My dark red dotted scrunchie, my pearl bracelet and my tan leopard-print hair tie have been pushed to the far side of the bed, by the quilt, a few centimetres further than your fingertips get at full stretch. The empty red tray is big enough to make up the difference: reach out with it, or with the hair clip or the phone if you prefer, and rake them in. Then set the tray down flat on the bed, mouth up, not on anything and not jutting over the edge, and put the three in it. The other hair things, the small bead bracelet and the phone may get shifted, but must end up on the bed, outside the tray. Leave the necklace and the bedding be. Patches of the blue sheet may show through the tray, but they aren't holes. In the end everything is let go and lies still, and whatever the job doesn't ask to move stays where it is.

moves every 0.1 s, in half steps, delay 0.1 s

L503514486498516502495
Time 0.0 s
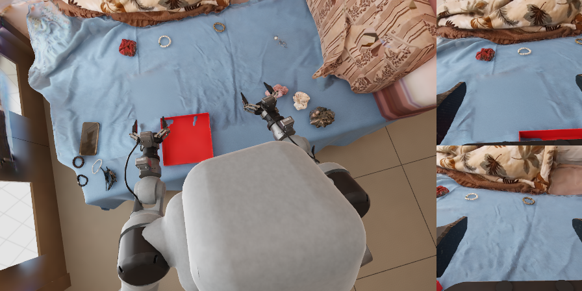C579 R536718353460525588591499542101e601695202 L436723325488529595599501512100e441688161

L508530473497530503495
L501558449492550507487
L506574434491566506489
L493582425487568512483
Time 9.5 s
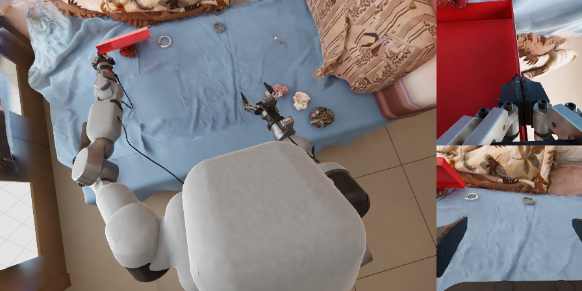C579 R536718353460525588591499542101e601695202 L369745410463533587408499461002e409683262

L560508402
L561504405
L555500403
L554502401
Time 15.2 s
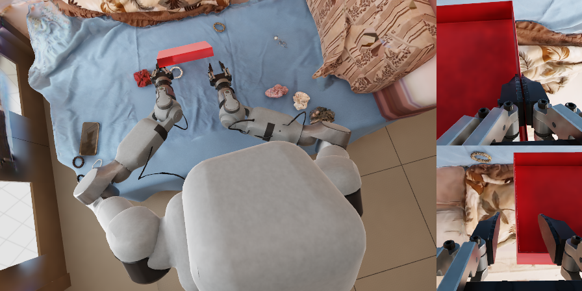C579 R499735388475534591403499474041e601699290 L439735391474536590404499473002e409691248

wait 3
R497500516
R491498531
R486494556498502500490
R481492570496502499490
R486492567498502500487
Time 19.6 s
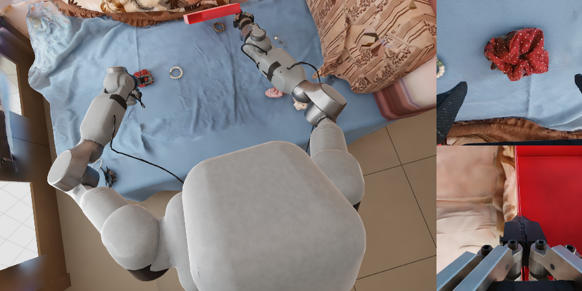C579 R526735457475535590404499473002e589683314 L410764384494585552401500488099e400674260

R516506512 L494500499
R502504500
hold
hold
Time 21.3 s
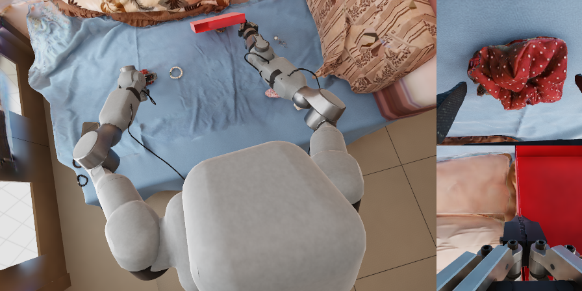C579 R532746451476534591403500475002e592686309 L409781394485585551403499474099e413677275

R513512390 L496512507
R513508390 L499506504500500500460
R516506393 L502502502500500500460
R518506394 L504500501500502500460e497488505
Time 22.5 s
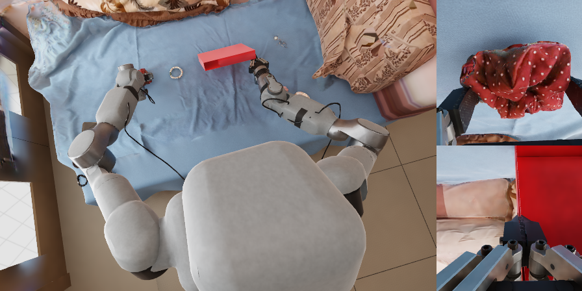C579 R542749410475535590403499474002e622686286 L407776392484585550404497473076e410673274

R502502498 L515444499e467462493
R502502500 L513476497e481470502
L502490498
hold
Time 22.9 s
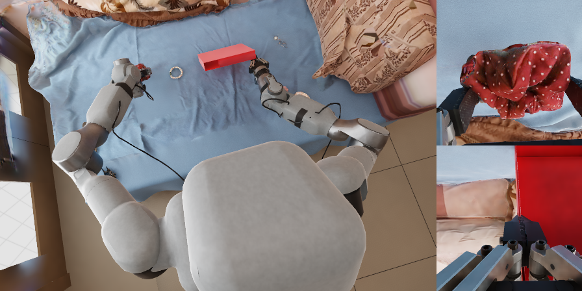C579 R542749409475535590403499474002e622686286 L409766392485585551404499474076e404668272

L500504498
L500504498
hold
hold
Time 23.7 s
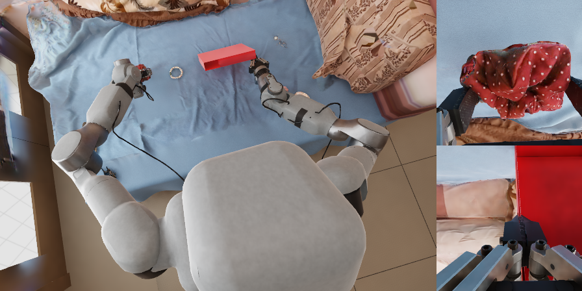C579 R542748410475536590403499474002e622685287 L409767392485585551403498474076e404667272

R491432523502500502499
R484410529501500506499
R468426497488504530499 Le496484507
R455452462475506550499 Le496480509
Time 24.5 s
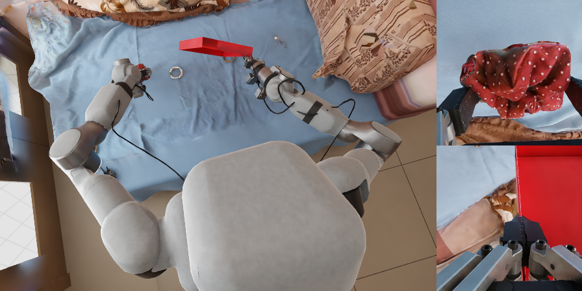C579 R529735398459545579417445489002e627683281 L409766392485585551404498474076e404665273

R445496413460510571499
R445498413460510573499 Le498482508
R443508410456514571499 L508496493500502500490e491480502
R447520413453518566499 L510496484
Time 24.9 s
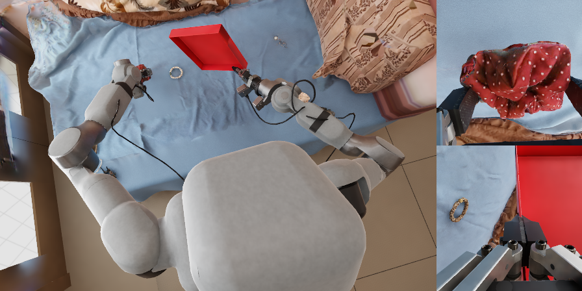C579 R516736378440541569463410522002e628688267 L409766392485585551403498474076e402664272

R447534413453528559499e461560414 L526498463498504500490
R450546416448534554499e447564405 L542496446498508498490
R445554413444536554499 L551498435498508498490
R450556418444538552499 L553500434498508498490
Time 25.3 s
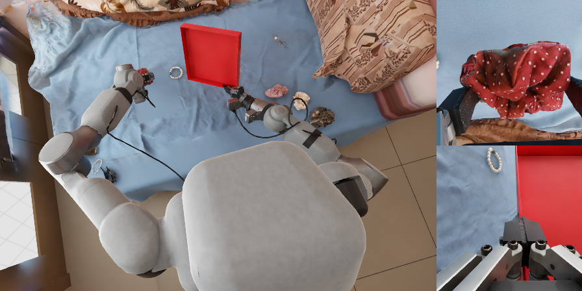C579 R507743363438541567504416554002e620698252 L413765384486585551403498477076e398662268

R448556417444540552499 L557500432497510497490
R448558415444540552499 L555498432496510499490
R448558417444540552499 L553498432498508500490
R452562418443538549499 L556500430498508498490
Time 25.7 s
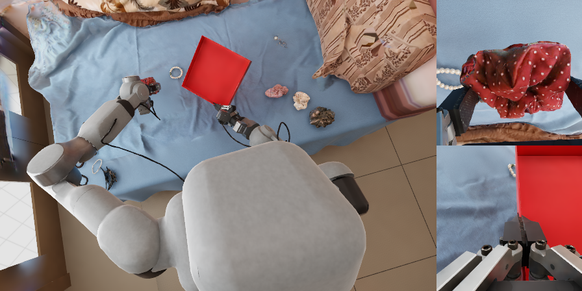C579 R495756345442547567553460575002e603707230 L424763371489585551401498484076e393661260

R458564428448534542499 L554502430497508497490
R464564437455530538499e450500448 L553500432497508497490
R480566461475518523499e488500491 L553498432497508497490
R490566479491506506499 L552500427496508499490
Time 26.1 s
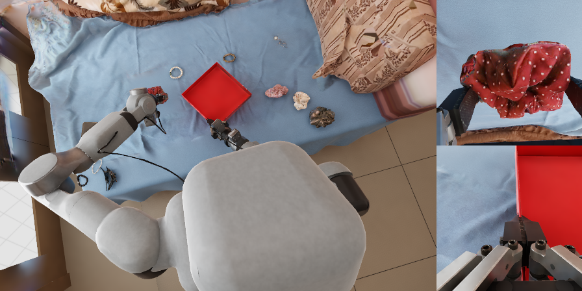C579 R489767334442551564573497568002e591709219 L432762360492586551401498488076e390660254

R497552495 L552500429496508499490
R496536501e514506530 L551500431497508497490
R494520501e523504536 L537500449498506498490
R497516497 L526502463
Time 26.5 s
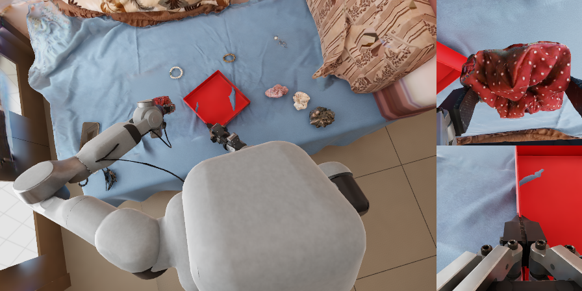C579 R488777333443552564575500567002e592709222 L442761347496586550400498494076e387660249

R495508497 L515504479
R497504495 L507506487
R497504495 L500506492
R497504495 L499506494
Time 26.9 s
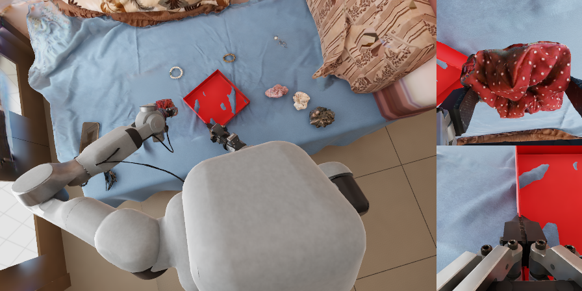C579 R488778333443551564574500567002e593710224 L443761345496586550400498495076e387660248

R497504495 L501504496
R497504495
R497502495
R497502495
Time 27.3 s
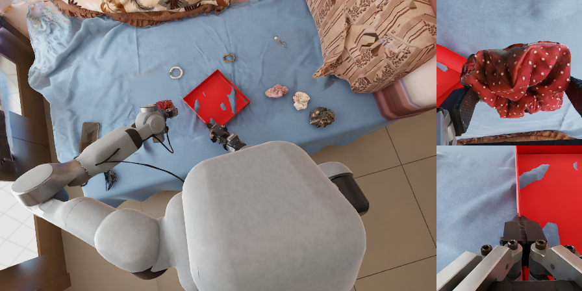C579 R488778333443551564574500567002e593710224 L443761344496587550400499494076e387659248

R497502495
R499502496
R499502496
R499502496
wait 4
R500502498500500500523
R500502500500500500523
R501498504502500500519
R506496511502502500506
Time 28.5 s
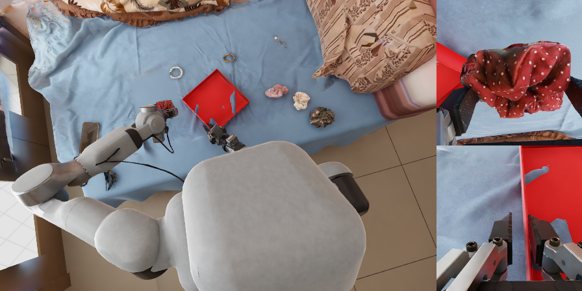C579 R487779331442552563573501568022e593710224 L443761344496587550400499494076e387659248

R506496511
R504496509
R501498504
hold
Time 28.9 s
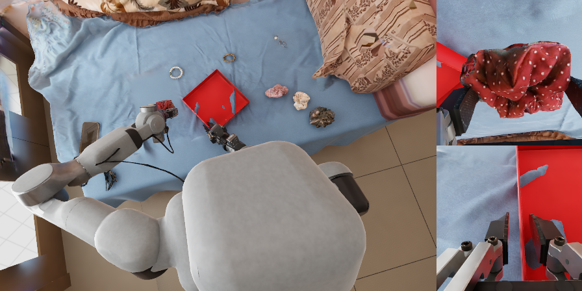C579 R487779332442552563574500567023e593710224 L443761344496587550400499494076e387659248

R500480500
R500462498
R500434500
R500416502e536488505
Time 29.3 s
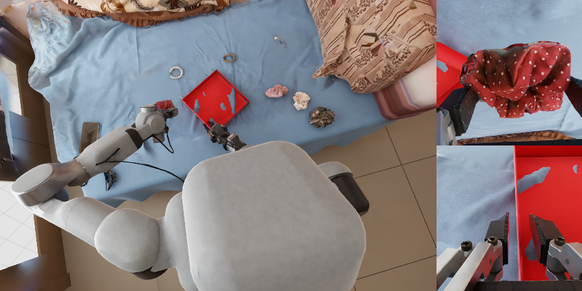C579 R488774332443552563574500567023e594709224 L443761344496587550400499494076e387659248

R511428537496504499500e524500530
R515450564491506494500
R528470608490510492500 L524504503
R534486630488512491500 L548506506500502500490
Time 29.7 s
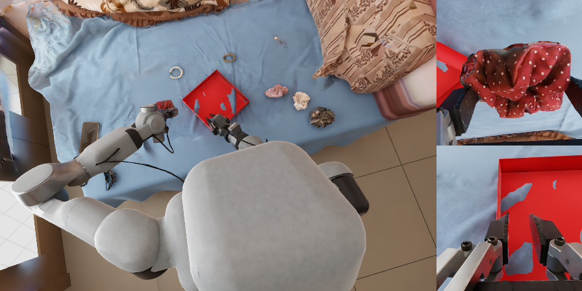C579 R492765340447558562576501564023e596710230 L443761344496587550400498494076e388660249

R540496641486514491505e472524615 L591510507
R538498641484514490505e482514633 L611514509498504500490
R542500642484514486506 L629514511498506498490
R542500642484514486500 L622514512500506500490
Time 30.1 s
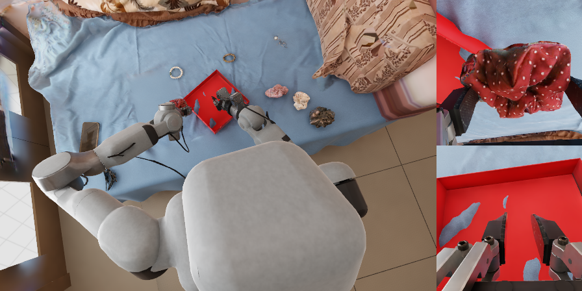C579 R500765366457569558583504556028e593712253 L461763347496587550400498496076e395667259

R548508641483510482500e552412719 L621516509e571558552
R547504647485510483500 L621516509498504500490e578558547
R545506643485512483500 L616518512
R546506639485512483500 L608518513500502498490
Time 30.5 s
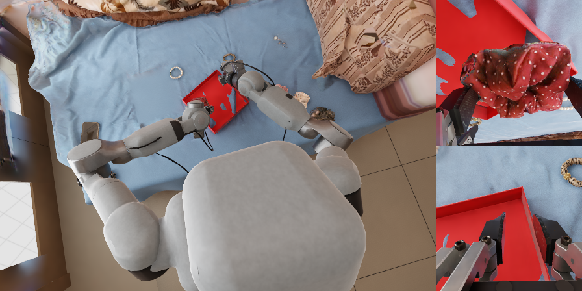C579 R509767396470581550588504546030e599696294 L488766350498587550400498499076e411678271

R543504613489510485500 L578532508
R535502587492508490500 L550544504
R512506539495504495500 L524558501
R505504513e496468528 L517562497
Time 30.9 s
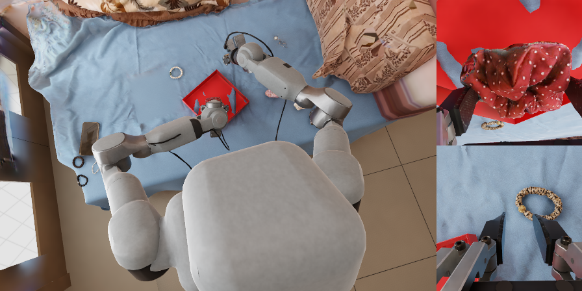C579 R515768413479586546591501541030e594683312 L500772352499586550400499500076e422683276

R497504497e506470520 L507554495
L505542497
L504522499
L500508498
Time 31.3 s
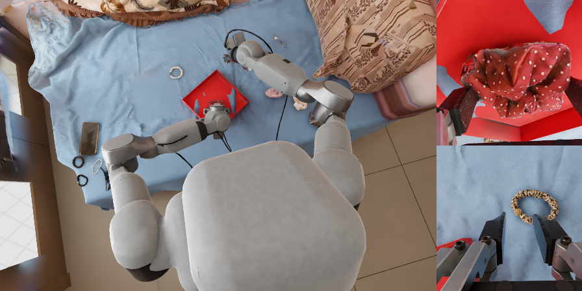C579 R516768414480586546591500541030e594679315 L502781352498587550400498499076e426686276

R497502495
R497502497
hold
hold
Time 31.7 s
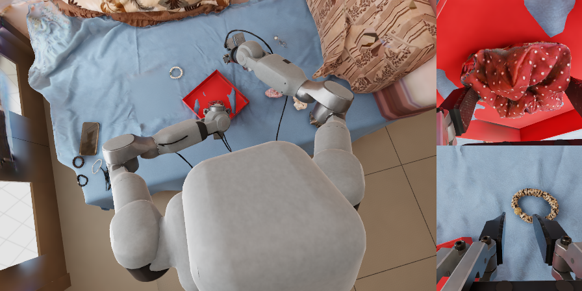C579 R515768414480587546591500541030e594679315 L502781352498587550400498499076e426686276

hold
hold
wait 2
R497514505 L502500498500502500523
R494528511 L500500500500502500523
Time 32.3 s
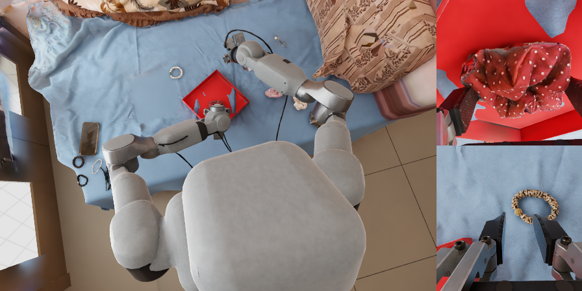C579 R515768414479586546591500541030e593679315 L502781351499587550400499500076e426686276

R488550518 L500482498500500500520
R486564526e442492524 L498464498500500500507
R493558523e446488523 L500434502
R505542524 L497416505
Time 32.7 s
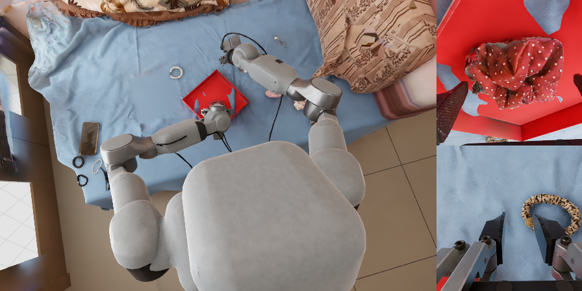C579 R510779418478586545591501542030e584679318 L502775350498587549400498500097e423684276

R506524518 L469430528502500500491
R502516509 L443456549502498498491
R503508505500500498470 L403484571502494500481
R504506501500500498470 L386498584500494500486
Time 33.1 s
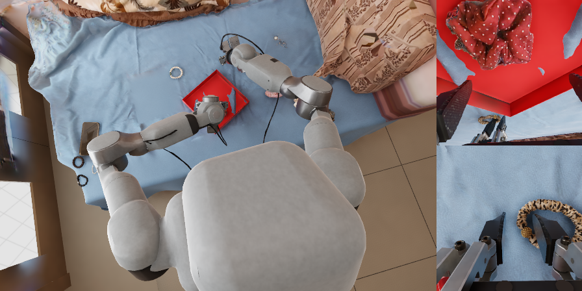C579 R511782421479586546591500541025e579679320 L495766356499587549400499500089e418679276

R500504498500500500480e500486508 L375506590500494502479
Re500484510 L372506592502492502485
R506502499 L375506590502492502478
R506502501 L373506590500492502485
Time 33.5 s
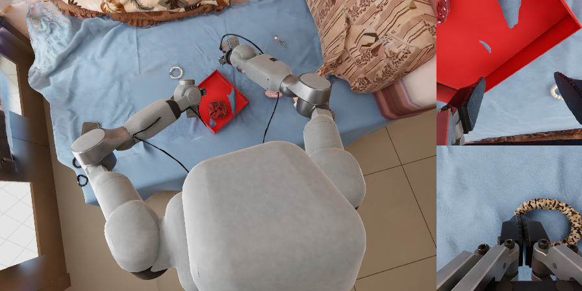C579 R510783421479586546591500541005e579677321 L473768372498587549400500497065e412673276

R503490495 L370504591502492502478
R502474492 L370504591502492502485
R500446490 L395504570500494502485
R497426487e549460512 L419502552500494502491
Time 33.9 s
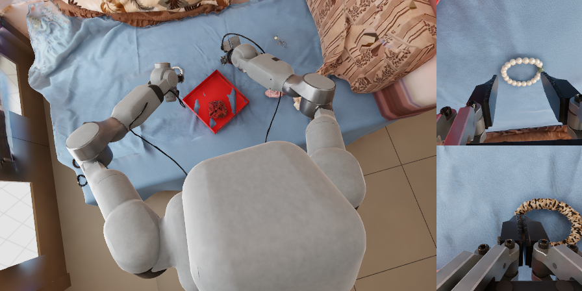C579 R513780419480587546591499540005e582676321 L450769389496587549400500493041e411668279

R492432490e540458515 L460502526500496502495
R492452490 L483500511e503482513
R494480491 Le500482510
R497496493 L499496504
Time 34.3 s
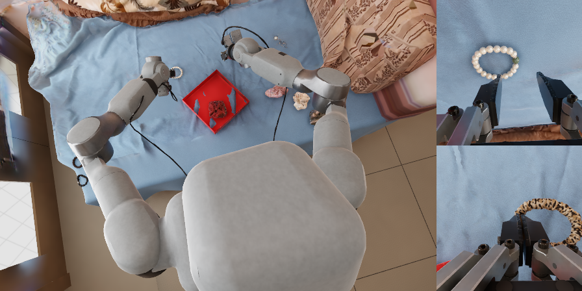C579 R512768418479586546591500541005e590670322 L442769394495587549400499491035e413666282

hold
hold
hold
hold
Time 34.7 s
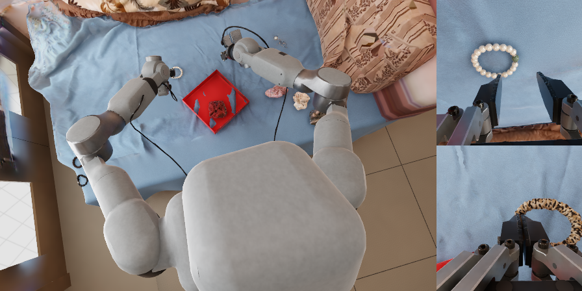C579 R512768418479586546591500541005e590670322 L442769394494587549400499491035e413665282

hold
hold
hold
hold
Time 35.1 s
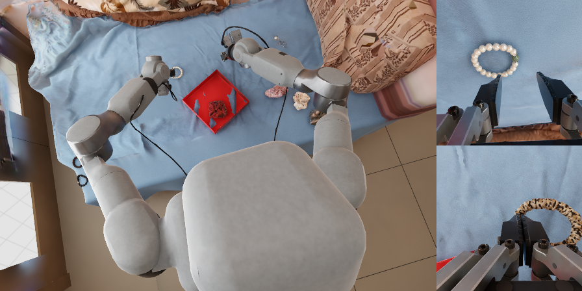C579 R512768417479586546591500541005e591670322 L442769394494587549400498491035e413665283

R494500478500496500496 L498516508
R489498457500494500496 L499530514
R479502418502490500496 L497554522
R468502389502486502496 L495570525
R464504372501482504496e554494479 L491564523
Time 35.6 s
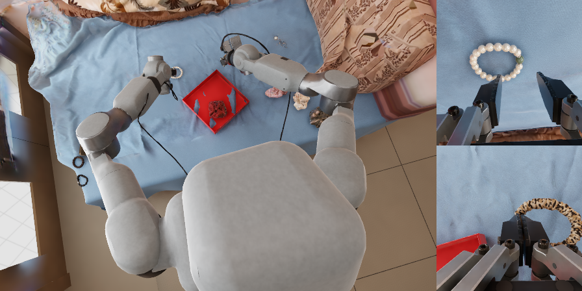C579 R510768405477585547589499546005e597670319 L444777399496587550400499492035e420668286

R463500376501482504496e545492481 L484550517
R470504383502484500496 L485530511
R467508393502486502496 L489520504
R477528417500490502496 L494510501500500500465
